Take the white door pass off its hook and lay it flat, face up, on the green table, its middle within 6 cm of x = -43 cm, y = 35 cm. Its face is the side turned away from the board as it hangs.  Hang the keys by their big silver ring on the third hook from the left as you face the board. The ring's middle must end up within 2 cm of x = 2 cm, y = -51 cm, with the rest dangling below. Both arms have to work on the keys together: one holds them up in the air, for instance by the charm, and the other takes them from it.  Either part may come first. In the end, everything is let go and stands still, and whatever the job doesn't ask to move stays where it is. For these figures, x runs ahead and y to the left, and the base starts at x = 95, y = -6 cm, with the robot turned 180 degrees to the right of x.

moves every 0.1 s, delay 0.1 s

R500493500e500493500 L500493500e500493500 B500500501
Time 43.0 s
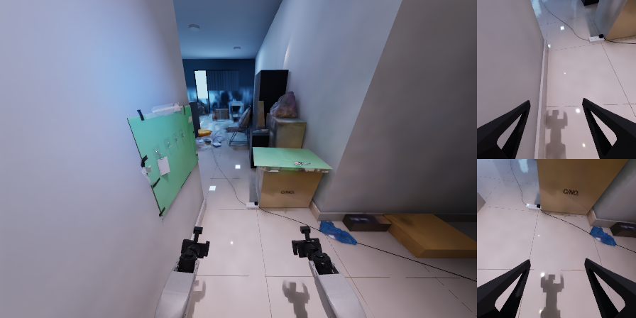C527 R584687363509558581599486499089e575659211 L441691365492563578599515497089e447658214 E500527

R498486501e499486500 L496487499e499486500
R498480501e499481500 L496480499e499481500
R498478501e499479501 L497479499e499479500
R498477501e498478501 L497478500e499478500
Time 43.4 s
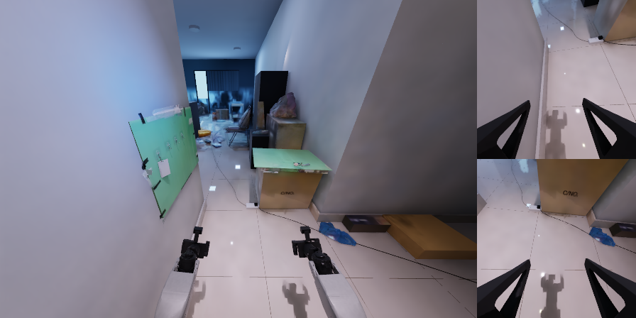C527 R584687363509559581599486499089e575659211 L441691365493562578599515497089e447659214 E500527

R498477501e498477501 L496478500e499477500
R498477501e498477501 L496478500e499477500
R497477501e498477501 L497478499e499477499
R497477501e499477501 L497478499e499477499
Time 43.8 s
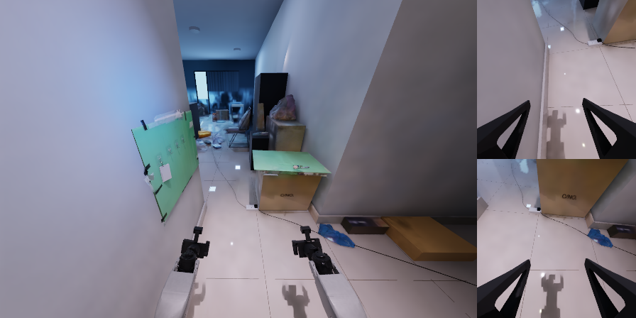C527 R585687363509558581599486499089e575659211 L441691365493562578599515497089e447659214 E500527

R497478501e499477501 L496479499e499477499
R498477501e499477501 L496479499e499477499
R498477501e499478501 L497478499e499477499
R498477501e499478501 L496478499e499477500
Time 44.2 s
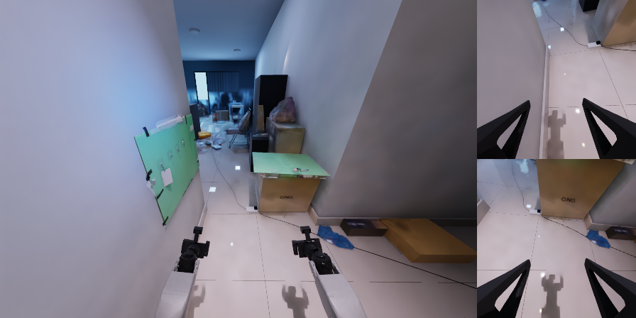C527 R585687363509558581599486499089e575659211 L441691365493562578599515497089e447659214 E500527

R498478501e499477501 L496479499e499477500
R498477501e499477501 L496478499e499477500
R499477501e499477500 L497478499e499477500
R499477501e499477500 L497479499e499477500
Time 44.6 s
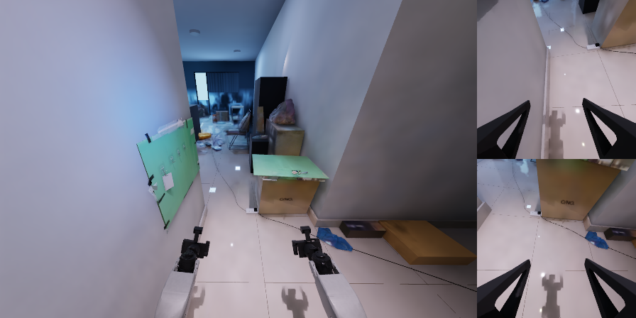C527 R585687363509558581599486499089e575659211 L441691365493562578599515497089e447659214 E500527

R498477500e499477500 L497478500e499477500
R499477500e499477500 L496478499e499477500
R499478500e499477500 L496478499e499477500
R498478501e499478501 L497479499e499477500
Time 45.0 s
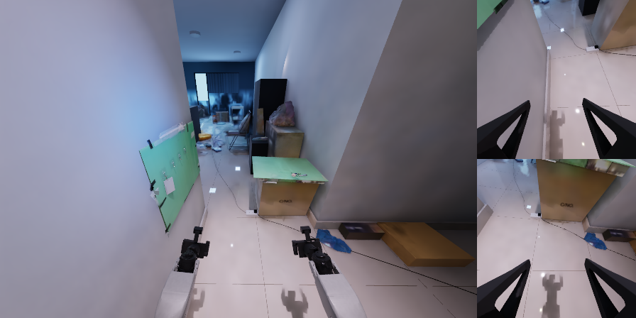C527 R585687363509558581599486499089e575659211 L441691365493562578599515497089e447659214 E500527

R498478501e499478501 L496478499e499477500
R498477501e499477501 L496478499e499477500
R499477501e499477500 L497478500e499477500
R499477500e499477500 L497478500e499477500
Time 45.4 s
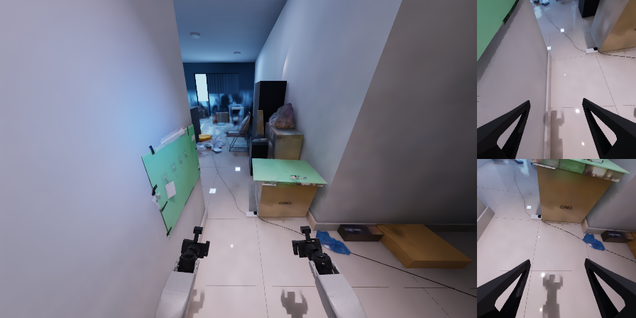C527 R585687363509558581599486499089e575659211 L441691365493562578599515497089e447659214 E500527

R499477500e499477500 L496478499e499477500
R499477500e499477500 L496479499e499477499
R499477501e499477500 L496479499e499477500
R499477501e500477500 L497478499e499477500
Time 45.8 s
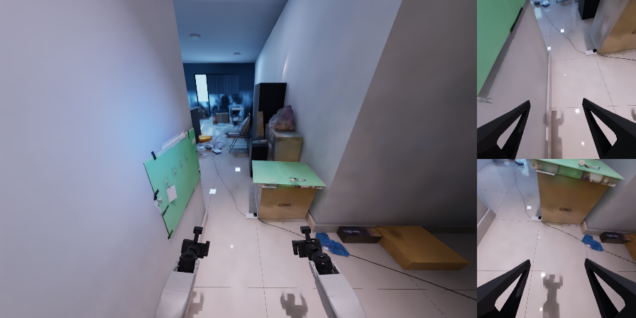C527 R585687363509558581599486499089e575659211 L441691365493562578599515497089e447659214 E500527

R500478500e500477500 L497478499e499477500
R500478500e500477500 L496479499e499477500
R499477500e500478500 L496479499e499477500
R499477500e500478500 L496479499e499477500
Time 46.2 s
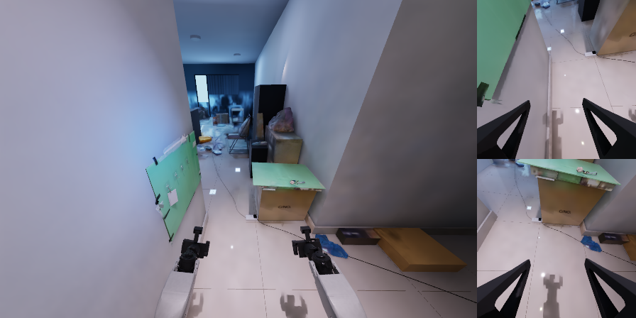C527 R585687363509558581599486499089e575659211 L441691365493562578599515497089e447659214 E500527

R500477500e500477500 L496478499e499477500
R500478500e499477500 L497478499e499477500
R500477500e499477500 L497478500e499477500
R499477500e500477500 L497478500e499477500
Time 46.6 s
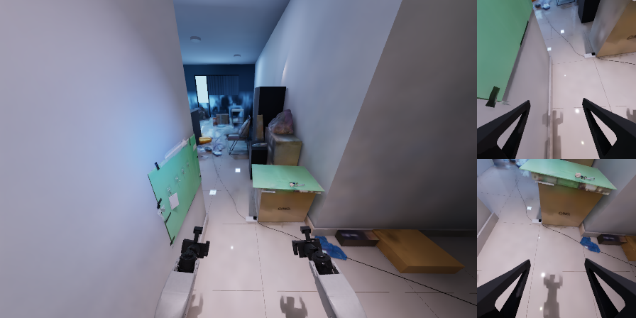C527 R585687363509558581599486499089e575659211 L441691365493562578599515497089e447659214 E500527

R499477501e500477500 L498477500e499477500
R499477500e500477500 L498477500e499477500
R500477500e500477500 L498477500e499477500
R500478500e500477500 L498478500e499477500
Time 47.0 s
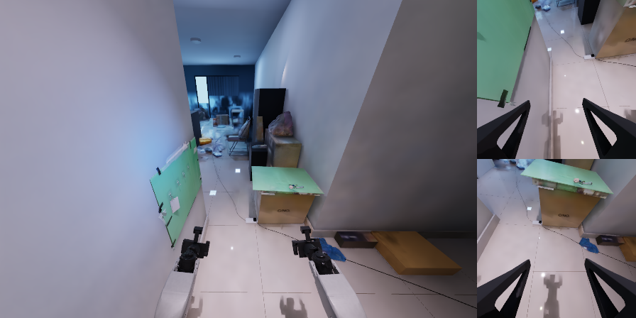C527 R585687363509558581599486499089e575659211 L441691365493562578599515497089e447659214 E500527

R500477501e500478501 L497478499e499477500
R499477500e499478500 L497478499e499477500
R499477500e499477500 L498478500e499477500
R499478500e500477500 L498478500e499477500
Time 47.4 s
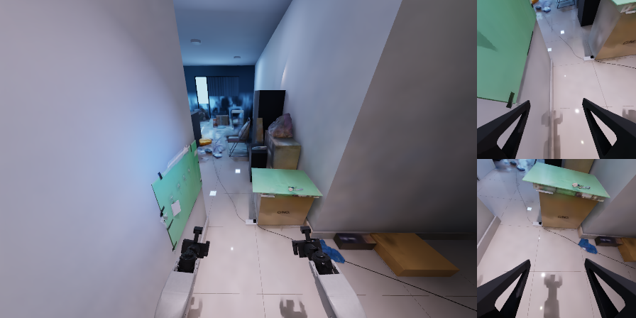C527 R585687363509558581599486499089e575659211 L441691365493562578599515497089e447659214 E500527

R500477500e500477500 L497477500e499477500
R500477500e500477500 L497477499e499477500
R499477500e500477500 L498478500e499477500
R500477500e500477500 L498478500e499477500
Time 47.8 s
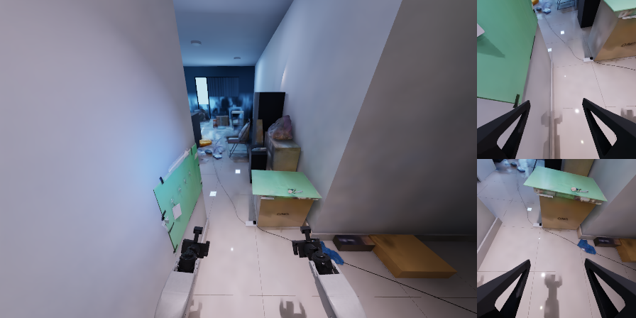C527 R585687363509558581599486499089e575659211 L441691365493562578599515497089e447659214 E500527

R500477500e500477500 L498477500e499477500
R500477501e499477501 L497477499e499477500
R499477500e499477500 L497478499e499477499
R499477500e500477500 L498478500e499477500
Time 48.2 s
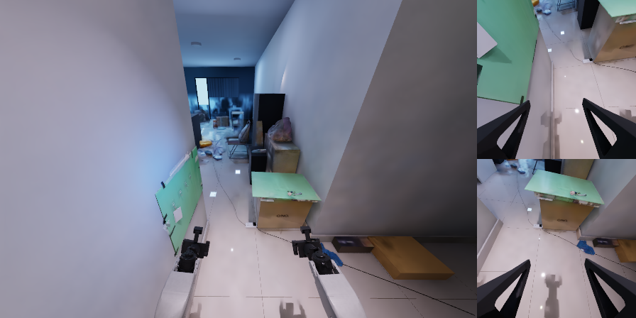C527 R585687363509558581599486499089e575660211 L441691365493562578599515497089e447659214 E500527

R500478500e500477500 L498478500e499477500
R500482500e500481500 L498481500e499481500
R499488500e500488500 L497488500e499488500
R499495500e500494500 L497495500e499494500
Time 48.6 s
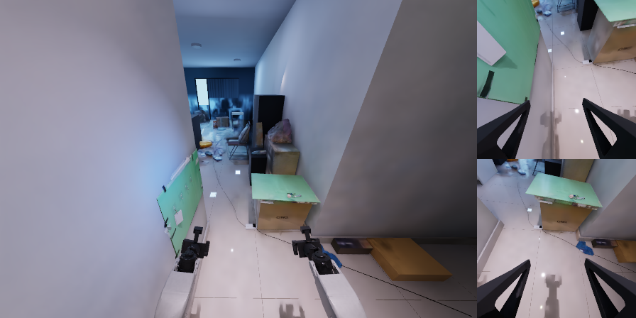C527 R585686363509558581599486499089e575660211 L442690365493562578599515497089e447660214 E500527

R500498500e499496500 L498499499e499495500
Re499496500 L498499499e499496499
Re499496500 L497499499e499496500
L497499500
L498499500
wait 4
B505498501
B509495501
B513493501
B516490501
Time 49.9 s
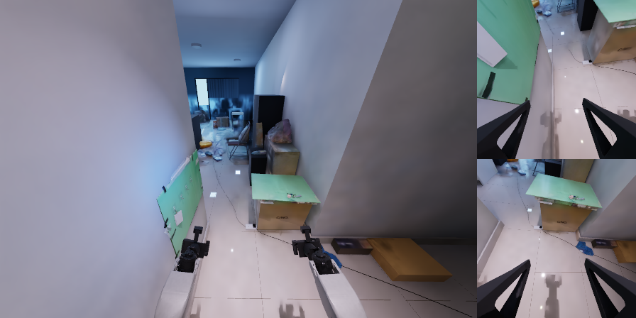C527 R585686363509558581599486499089e575659211 L442690365493562578599515497089e447659214 E500527

B517489501
B517489502
B518489502
B518489501
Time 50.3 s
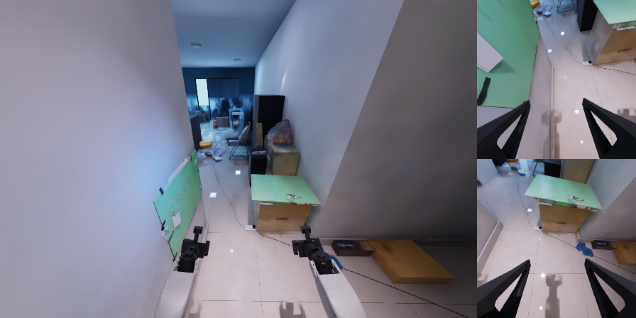C527 R585686363509558581599486499089e575659211 L442690365493562578599515497089e447659214 E500527

B518489501
B518489501
B517489502
B517489502
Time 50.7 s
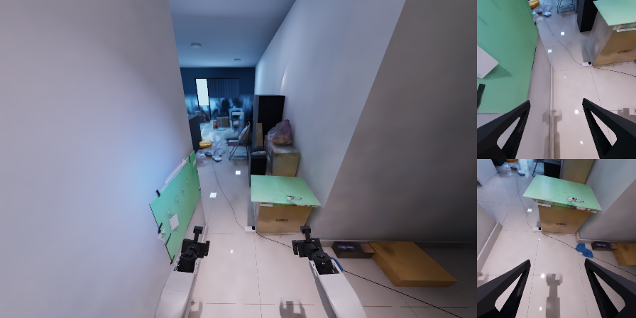C527 R585686363509558581599486499089e575659211 L442690365493562578599515497089e447659214 E500527

B517489501
B517489501
B517489501
B518489502
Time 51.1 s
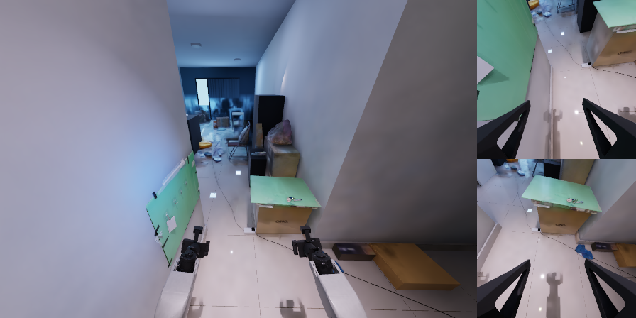C527 R585686363509558581599486499089e575659211 L442690365493562578599515497089e447659214 E500527

B518490502
B518490501
B518489501
B517489501
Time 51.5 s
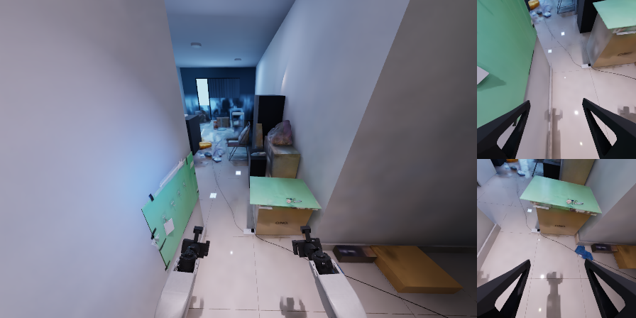C527 R585686363509558581599486499089e575659211 L441690365493562578599515497089e447659214 E500527

B517489501
B517489502
B517489501
B517489501
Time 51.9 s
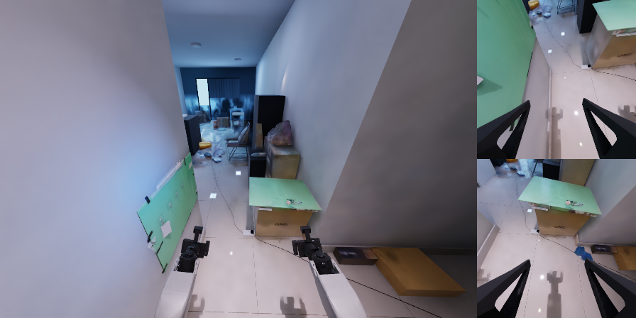C527 R585686363509558581599486499089e575659211 L441690365493562578599515497089e447659214 E500527

B518489501
B518489502
B518489502
B518489501
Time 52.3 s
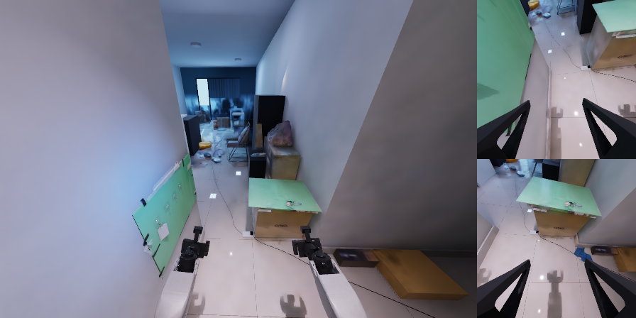C527 R585686363509558581599486499089e575659211 L441690365493562578599515497089e447659214 E500527

B517489501
B517489501
B517489501
B517489502
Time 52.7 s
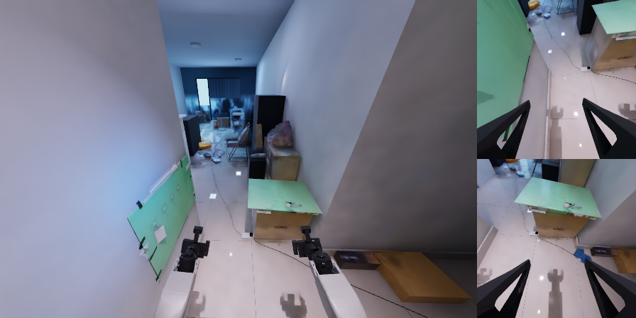C527 R585686363509558581599486499089e575659211 L441690365493562578599515497089e447659214 E500527

B518489502
B518489501
B518489501
B517489501
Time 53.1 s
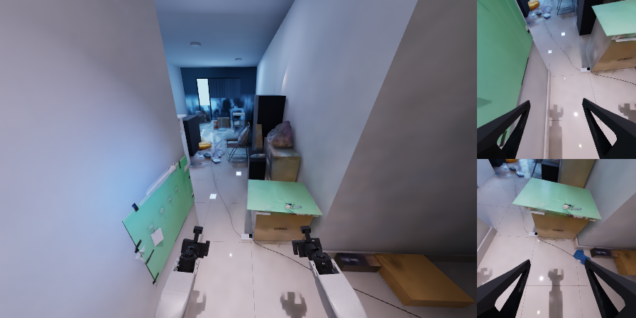C527 R585686363509558581599486499089e575659211 L441690365493562578599515497089e447659214 E500527

B517489501
B517489501
B517490502
B518490502
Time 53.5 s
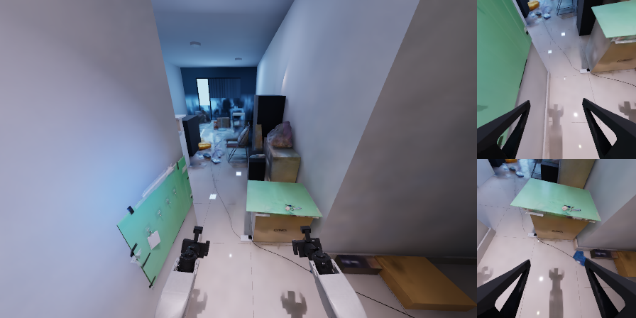C527 R585686363509558581599486499089e575659211 L441690365493562578599515497089e447659214 E500527

B518489501
B518489501
B517489501
B517489501
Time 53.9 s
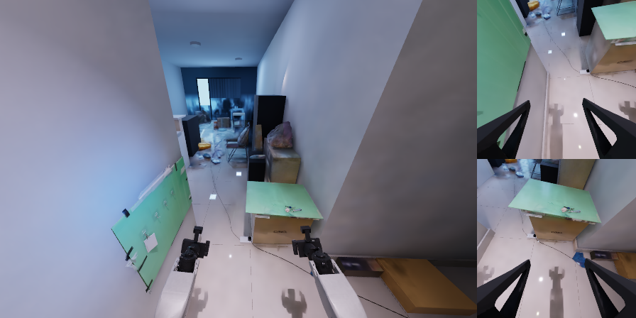C527 R585686363509558581599486499089e575659211 L441690365493562578599515497089e447659214 E500527

B517489501
B517489501
B518489502
B518489502
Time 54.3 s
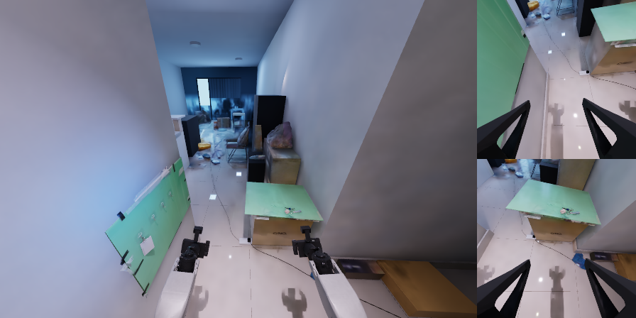C527 R585686363509558581599486499089e575659211 L441690365493562578599515497089e447659214 E500527

B518489502
B517489501
B517489501
B517489501
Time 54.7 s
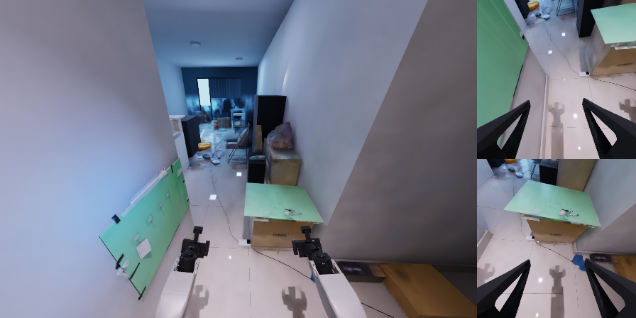C527 R585686363509558581599486499089e575659211 L441690365493562578599515497089e447659214 E500527

B517489501
B518489501
B518489502
B518489501
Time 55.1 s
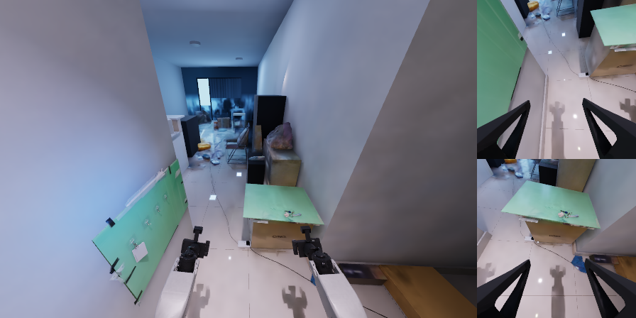C527 R585686363509558581599486499089e575659211 L441690365493562578599515497089e447659214 E500527

B518489501
B517489501
B517489502
B517489502
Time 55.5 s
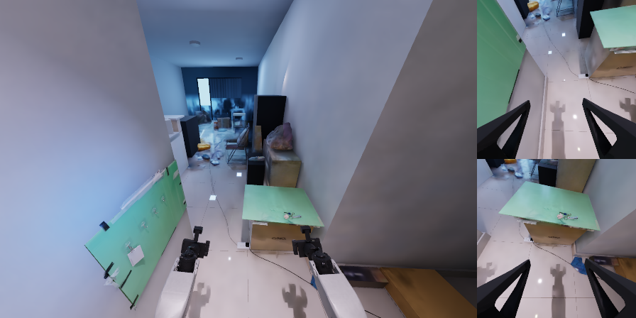C527 R585686363509558581599486499089e575659211 L441690365493562578599515497089e447659214 E500527

B517489502
B517489501
B518489501
B518489501
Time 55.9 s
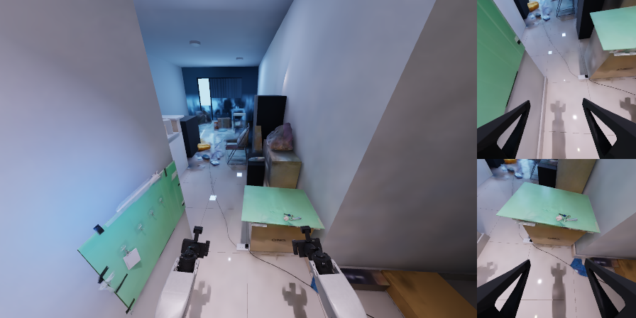C527 R585686363509558581599486499089e575659211 L441690365493562578599515497089e447659214 E500527

B518489501
B518489501
B517489501
B517489502
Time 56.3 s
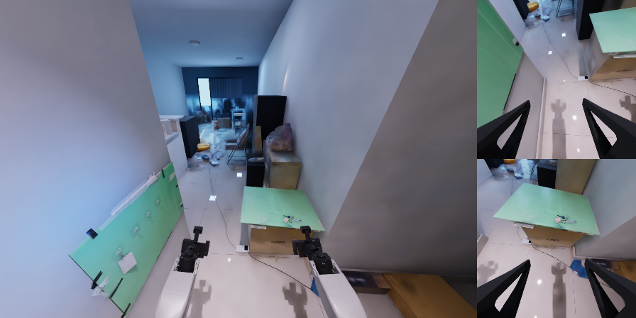C527 R585686363509558581599486499089e575659211 L441690365493562578599515497089e447659214 E500527

B517489502
B517490501
B517490501
B517489501
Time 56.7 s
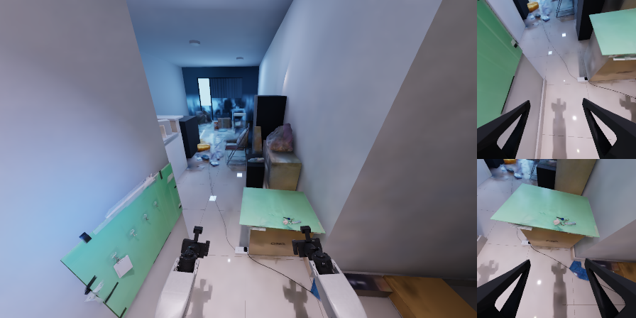C527 R585686363509558581599486499089e575659211 L441690365493562578599515497089e447659214 E500527

B517489501
B518489502
B518489502
B518489502
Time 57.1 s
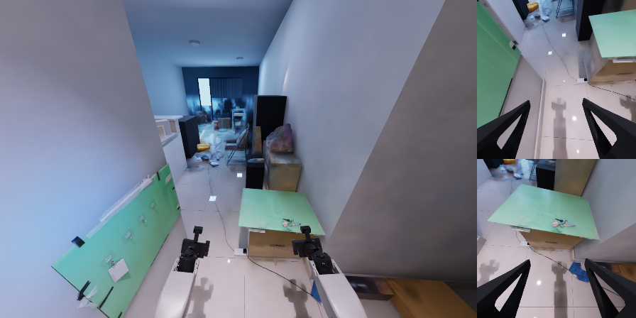C527 R585686363509558581599486499089e575659211 L441690365493562578599515497089e447659214 E500527

B518489501
B517489501
B517489501
B517489501
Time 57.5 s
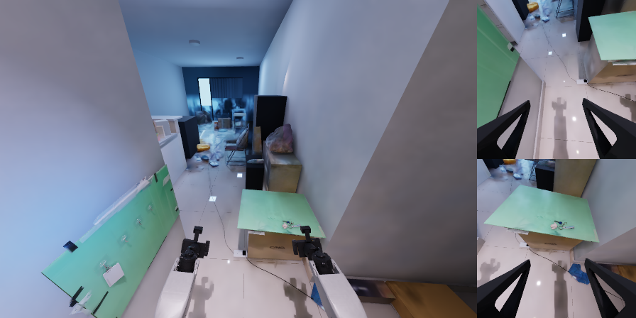C527 R585686363509558581599486499089e575659211 L441690365493562578599515497089e447659214 E500527

B517489501
B517489501
B518489502
B518489502
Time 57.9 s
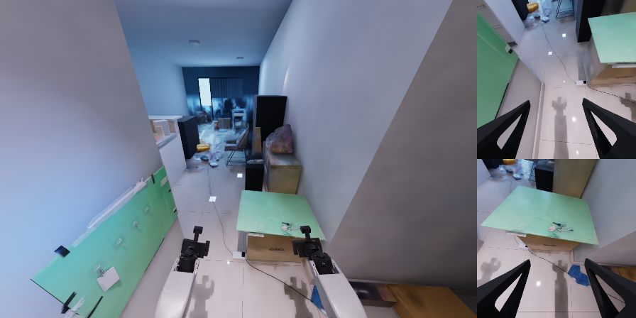C527 R585686363509558581599486499089e575659211 L441690365493562578599515497089e447659214 E500527

B518489502
B518489501
B517489501
B517489501
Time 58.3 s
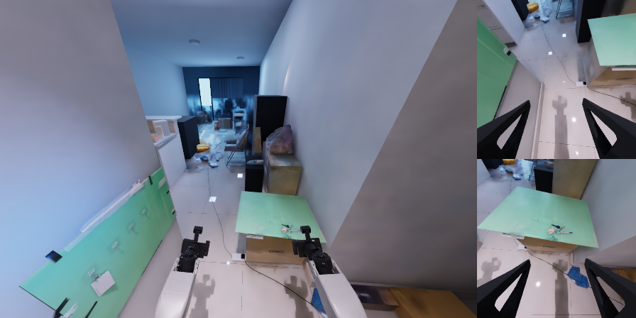C527 R585686363509558581599486499089e575659211 L441690365493562578599515497089e447659214 E500527

B517489501
B517489501
B517489501
B517489502
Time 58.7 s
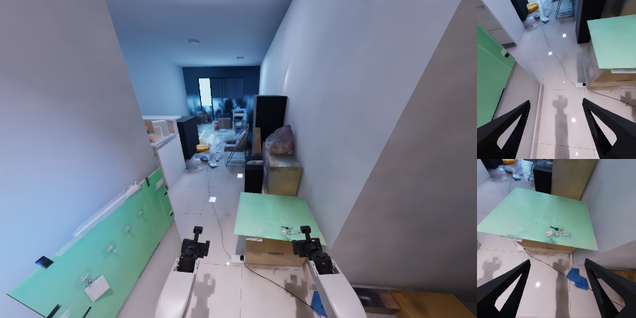C527 R585686363509558581599486499089e575659211 L441690365493562578599515497089e447659214 E500527

B517489502
B517489501
B518489501
B518489501
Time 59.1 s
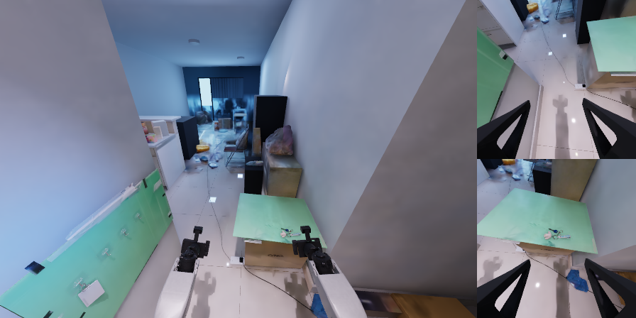C527 R585686363509558581599486499089e575659211 L441690365493562578599515497089e447659214 E500527

B518489501
B517489502
B517489502
B517489501
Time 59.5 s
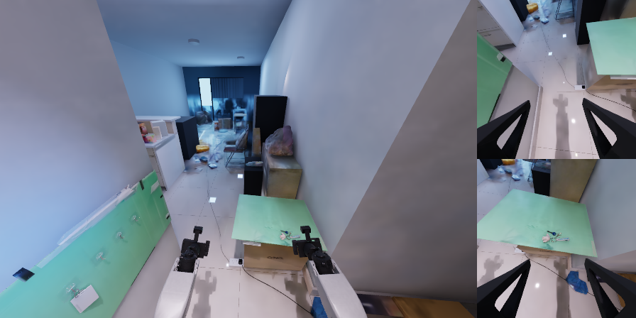C527 R585686363509558581599486499089e575659211 L441690365493562578599515497089e447659214 E500527

B517489501
B518489501
B518489501
B518489502
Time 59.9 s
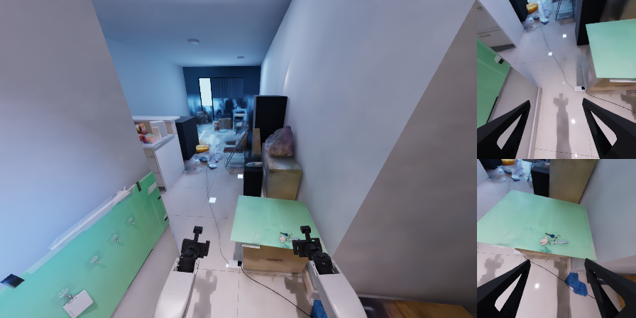C527 R585686363509558581599486499089e575659211 L441690365493562578599515497089e447659214 E500527

B517489501
B517489501
B517490501
B517490502
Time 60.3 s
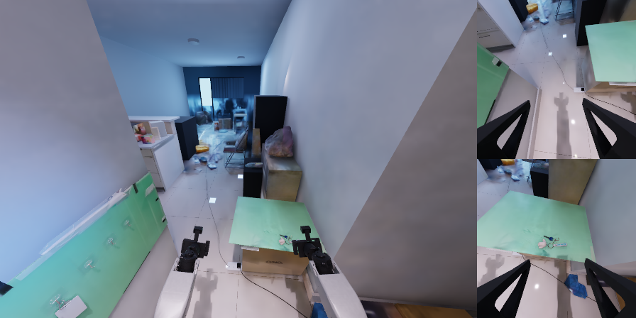C527 R585686363509558581599486499089e575659211 L441690365493562578599515497089e447659214 E500527

B518489502
B518489501
B518489501
B517489501
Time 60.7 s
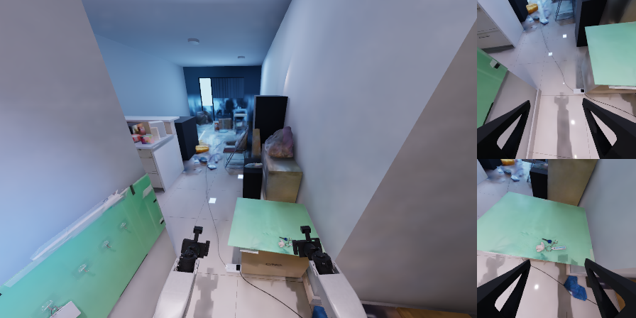C527 R585686363509558581599486499089e575659211 L441690365493562578599515497089e447659214 E500527

B517489501
B517489501
B517489502
B517489502
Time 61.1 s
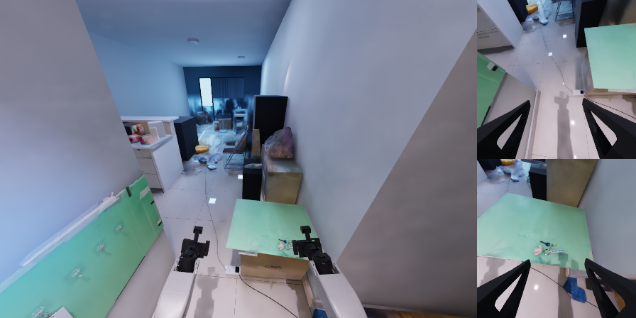C527 R585686363509558581599486499089e575659211 L441690365493562578599515497089e447659214 E500527

B517489501
B517489501
B518489501
B518489501
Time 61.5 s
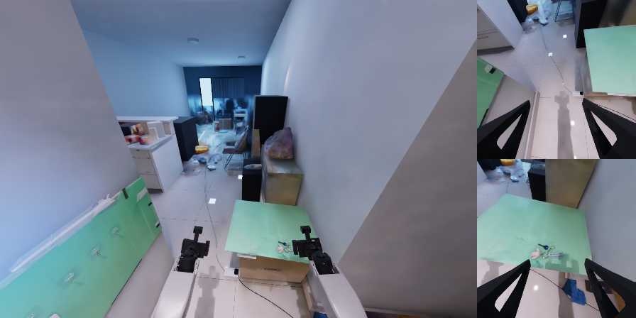C527 R585686363509558581599486499089e575659211 L441690365493562578599515497089e447659214 E500527

B518489502
B518489502
B517489502
B517489501
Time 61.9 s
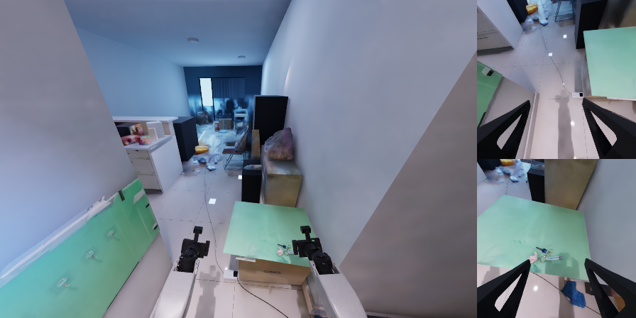C527 R585686363509558581599486499089e575659211 L441690365493562578599515497089e447659214 E500527

B517489501
B517489501
B517489501
B517489501
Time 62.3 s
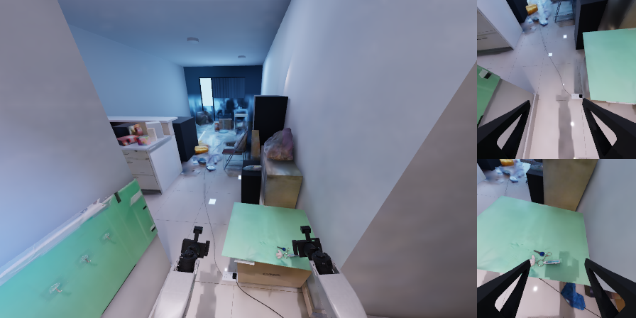C527 R585686363509558581599486499089e575659211 L441690365493562578599515497089e447659214 E500527

B517489501
B517489502
B518489502
B518489501
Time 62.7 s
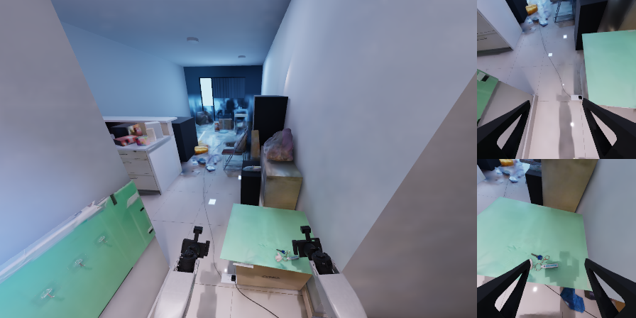C527 R585686363509558581599486499089e575659211 L441690365493562578599515497089e447659214 E500527

B518489501
B517489501
B517489501
B517489502
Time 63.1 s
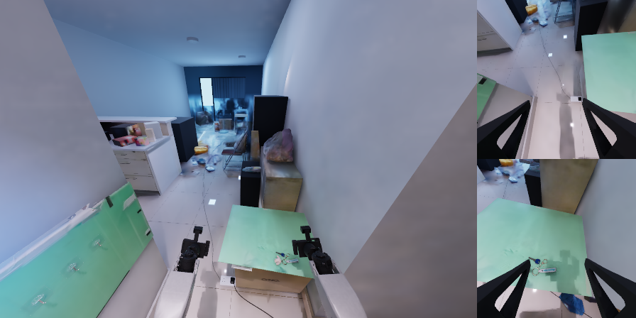C527 R585686363509558581599486499089e575659211 L441690365493562578599515497089e447659214 E500527

B517489502
B518489501
B518489501
B518489501
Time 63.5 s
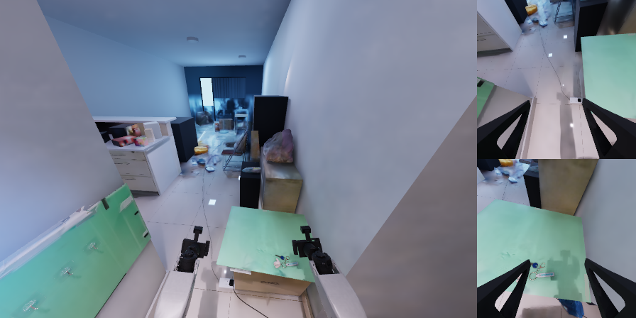C527 R585686363509558581599486499089e575659211 L441690365493562578599515497089e447659214 E500527

B517489502
B517489502
B517489501
B517489501
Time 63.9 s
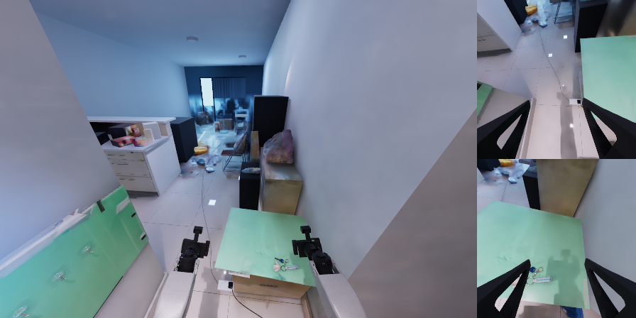C527 R585686363509558581599486499089e575659211 L441690365493562578599515497089e447659214 E500527

B517489501
B517489501
B517489502
B517489502
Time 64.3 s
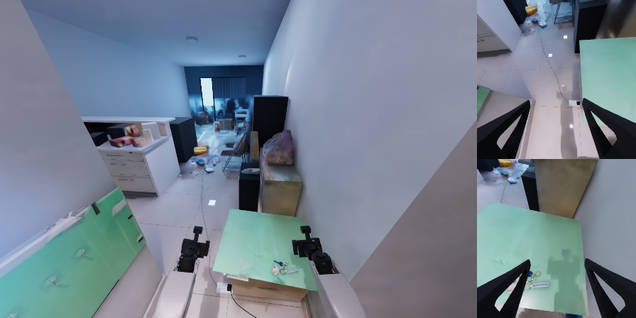C527 R585686363509558581599486499089e575659211 L441690365493562578599515497089e447659214 E500527

B518489501
B518489501
B518489501
B517489501
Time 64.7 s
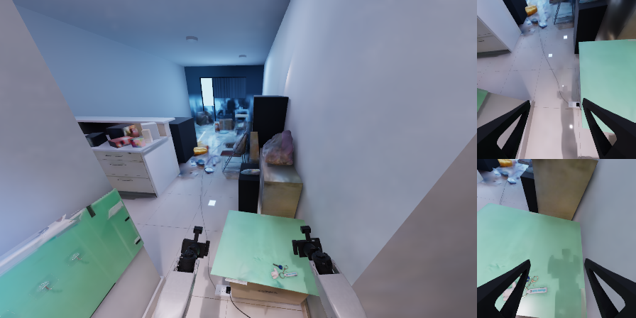C527 R585686363509558581599486499089e575659211 L441690365493562578599515497089e447659214 E500527

B517489501
B517489502
B517489502
B517489501
